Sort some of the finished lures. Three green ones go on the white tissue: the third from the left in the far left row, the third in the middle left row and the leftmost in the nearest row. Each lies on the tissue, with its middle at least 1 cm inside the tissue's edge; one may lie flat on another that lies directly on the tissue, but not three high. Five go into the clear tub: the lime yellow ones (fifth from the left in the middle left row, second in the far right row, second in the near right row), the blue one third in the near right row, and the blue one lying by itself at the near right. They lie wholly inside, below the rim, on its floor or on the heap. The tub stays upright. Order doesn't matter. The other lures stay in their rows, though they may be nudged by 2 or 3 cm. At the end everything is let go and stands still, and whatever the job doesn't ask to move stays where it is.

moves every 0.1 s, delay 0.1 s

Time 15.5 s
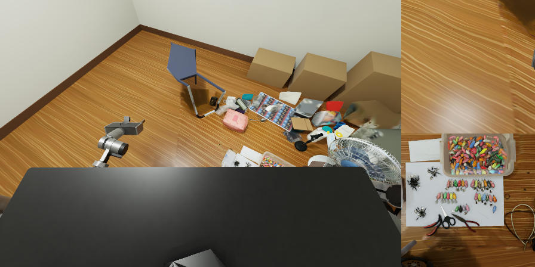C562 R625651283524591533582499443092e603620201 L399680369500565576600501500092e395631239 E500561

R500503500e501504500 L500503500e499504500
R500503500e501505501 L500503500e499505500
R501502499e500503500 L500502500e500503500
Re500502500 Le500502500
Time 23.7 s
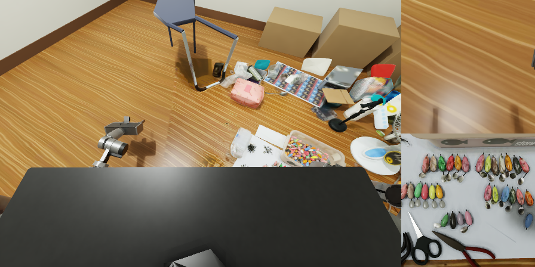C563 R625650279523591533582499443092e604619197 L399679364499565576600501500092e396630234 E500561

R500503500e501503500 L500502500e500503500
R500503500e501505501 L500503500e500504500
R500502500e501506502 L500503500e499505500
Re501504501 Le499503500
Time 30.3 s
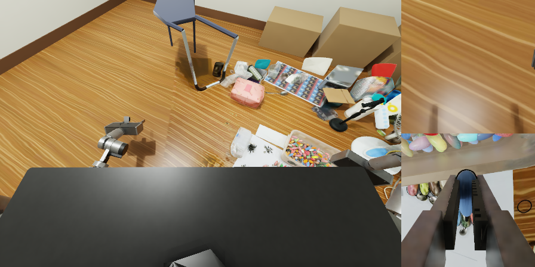C563 R663677285500600500574500433008e632619225 L399681366500565576600501499092e395632236 E500561

R521506542500497500500
R514517528
R509526517
R503532507
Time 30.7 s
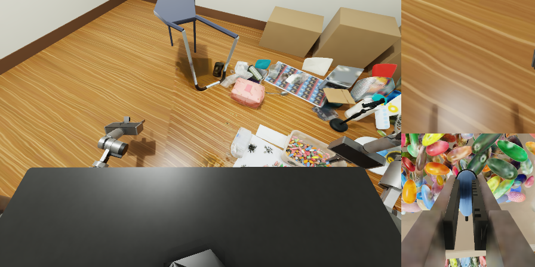C563 R671684300500600500576500436008e636617241 L399681366500565576600501500092e395632236 E500561

R500533502
R499526500
R500517500
R500508500
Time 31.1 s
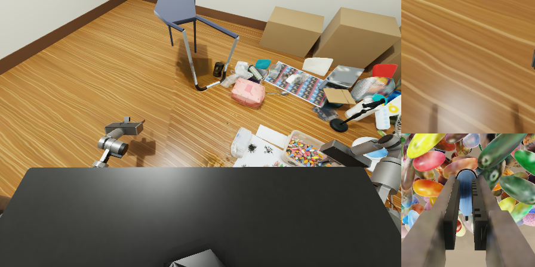C563 R671694301500600500576500435008e634618242 L399681366500565576600501499092e395632236 E500561

R500502500
hold
hold
R500500500500500500510
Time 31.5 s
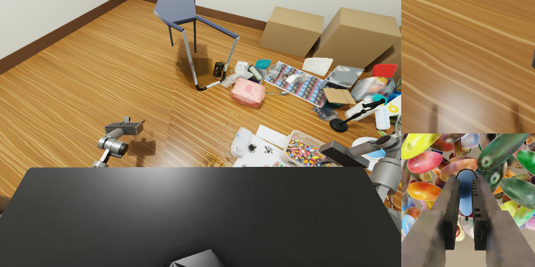C563 R671695301500600500576500435008e634619242 L399681366500565576600501499092e395632236 E500561

R500500500500500500510
R500494500500500500505
R500488500
R499474500
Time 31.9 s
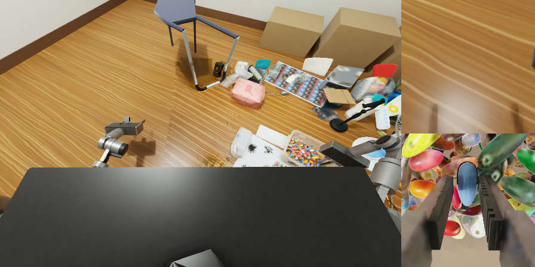C563 R671694301500600500577500436017e634619242 L399681366500565576600501499092e395632236 E500561

R499462500
R490466483
R479475466
R471489457
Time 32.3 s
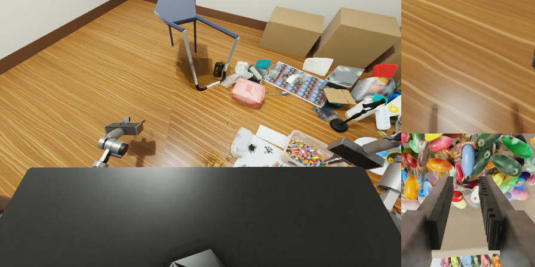C563 R668680297501600500577500436017e635618237 L399681366500565576600501499092e395632236 E500561

R466502450
R458515458
R454524468500500500500
R453532481
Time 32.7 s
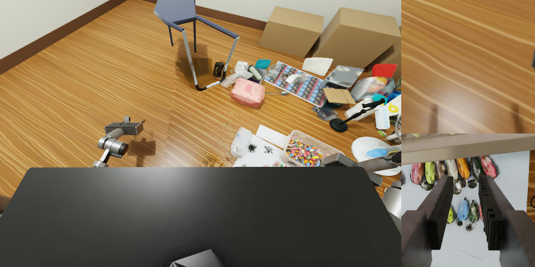C563 R653682279501600500576500435017e625621218 L399681366500565576600501499092e395632236 E500561

R454536490
R462534495
R473529498
R491525506
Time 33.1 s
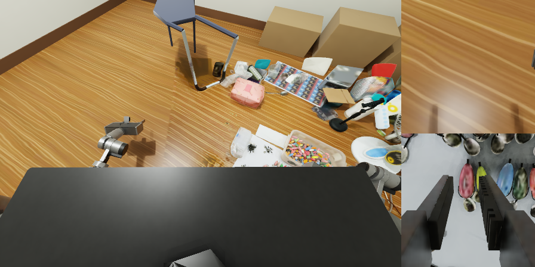C563 R636696275501600501577500436017e612625210 L399681366500565576600501499092e395632236 E500561

R505523511
R510513513
R509505512
R505502506
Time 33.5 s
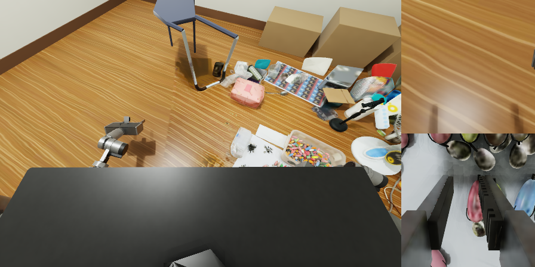C563 R637703279500600500576500435017e610626213 L399681366500565576600501499092e395632236 E500561

R502500502
hold
hold
R501504499501501500500
R501508498
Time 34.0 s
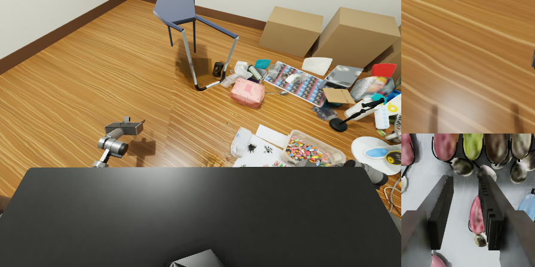C563 R638704280501600501576500435017e611626215 L399681366500565576600501499092e395632236 E500561

R502509498500502500500
R503509500
R505505504
R506501507
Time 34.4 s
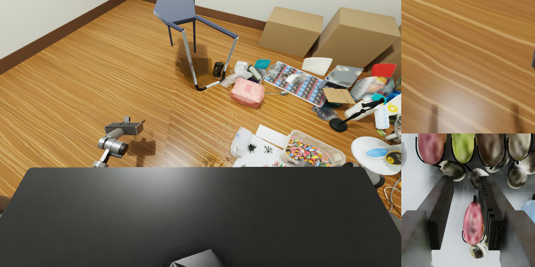C563 R639707280500600501575500434017e611627215 L399681366500565576600501499092e395632236 E500561

R507500508
R506500508
R503500505
hold
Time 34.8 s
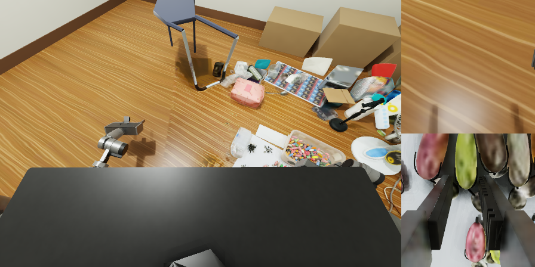C563 R641707283500600501575500434017e612627218 L399681366500565576600501499092e395632236 E500561

hold
hold
hold
hold
R500500500500500500492
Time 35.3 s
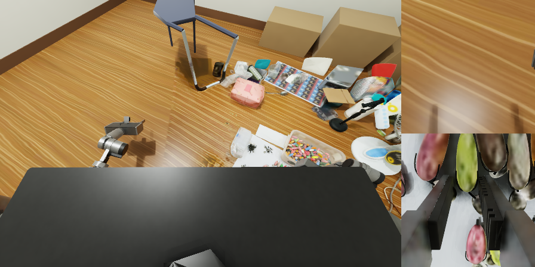C563 R641707283501600501575500434017e612627218 L399681366500565576600501499092e395632236 E500561

R500500500500500500492
hold
hold
hold
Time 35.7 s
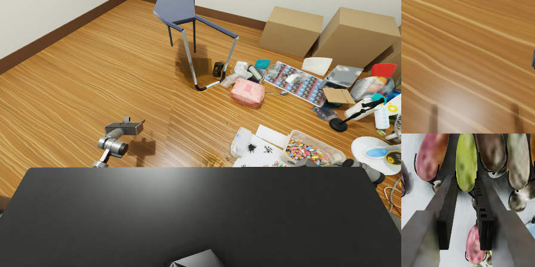C563 R641707283501600501575500434011e612627218 L399681366500565576600501499092e395632236 E500561

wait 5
R500493500
R500486500
R499470500
R496458500
R494447502500498500500
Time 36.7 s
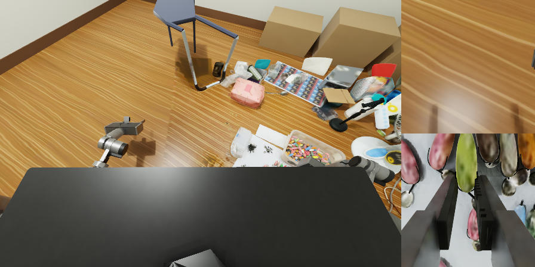C563 R640695283500600501575500434011e615626220 L399681366500565576600501499092e395632236 E500561

R492438503500496500500
R505457527500496500500
R518479549
R523493556500498500500
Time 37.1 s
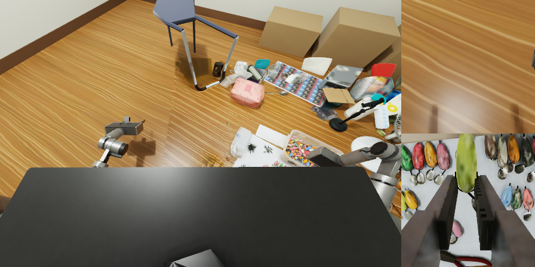C563 R641678290500600501578501437011e621625228 L399681366500565576600501499092e395632236 E500561

R524500556500497499500
R517514541
R512524526
R505533512
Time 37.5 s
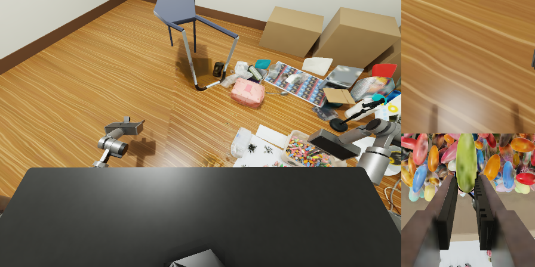C563 R649681310501600501579500439011e626623247 L399681366500565576600501500092e395632236 E500561

R501536504
R499529500
R499520500
R500510500
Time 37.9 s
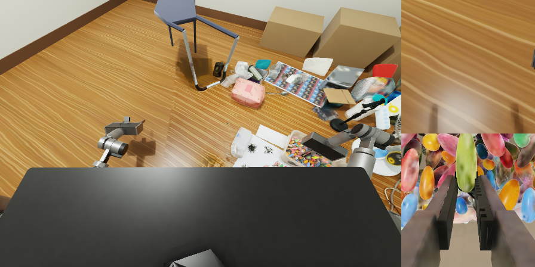C563 R650693312501600501579500439011e624624248 L399681366500565576600501499092e395632236 E500561

R500503499
hold
hold
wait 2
R500500501501500500506
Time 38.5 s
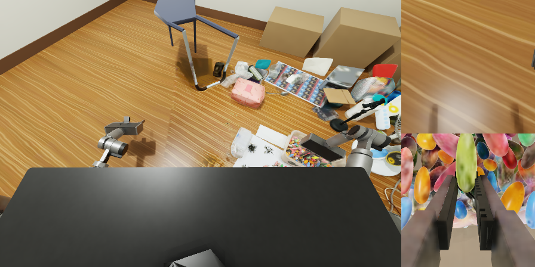C563 R650695312501600500579500439011e623624248 L399681366500565576600501499092e395632236 E500561

R500500500500500500506
R500494500
R500487500
R499470499
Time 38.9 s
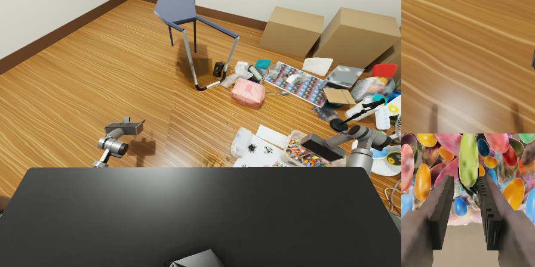C563 R650693311501600500580499440016e624624247 L399681366500565576600501499092e395632236 E500561

R499457498
R486467479501498500500
R474480460501495500500
R470496449500495500500
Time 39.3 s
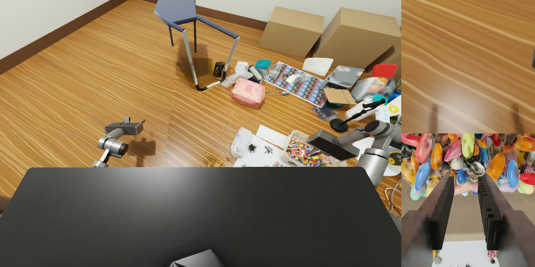C563 R646679306501600502581500441016e624623242 L399681366500565576600501499092e395632236 E500561

R470508444499495501500
R476517443500495500500
R482525441500496500500
R486529442
